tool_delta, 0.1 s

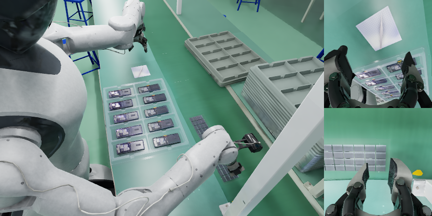R 284 769 397, 45 88 16, 34 0 -94, 34. L -143 709 1136, 0 100 0, 98 0 -19, 83. Camera 845, 0 73 68, 100 0 0

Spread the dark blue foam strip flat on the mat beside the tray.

R488517521499499501501 L500500500500500500501
